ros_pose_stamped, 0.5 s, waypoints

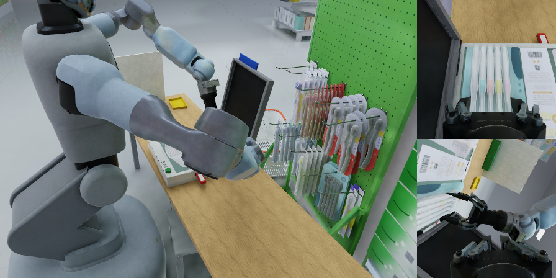R 452 -37 667, 26 96 -8, -42 19 89, 15. L 498 71 516, -4 -53 -85, -100 6 1, 70. Camera -36 -909 1229, 38 75 -54, 89 -45 0
right_pose: {position: {x: 0.4523, y: -0.0366, z: 0.6674}, orientation: {x: -0.076, y: 0.731, z: 0.631, w: 0.246}}
right_gripper: {position: 0.0153}
left_pose: {position: {x: 0.4983, y: 0.0714, z: 0.5164}, orientation: {x: 0.659, y: -0.700, z: 0.186, w: 0.203}}
left_gripper: {position: 0.0699}

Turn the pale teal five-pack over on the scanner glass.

right_pose: {position: {x: 0.4524, y: -0.0365, z: 0.6674}, orientation: {x: -0.075, y: 0.732, z: 0.631, w: 0.247}}
right_gripper: {position: 0.0158}
left_pose: {position: {x: 0.4988, y: 0.0713, z: 0.5023}, orientation: {x: 0.659, y: -0.699, z: 0.187, w: 0.203}}
left_gripper: {position: 0.0288}
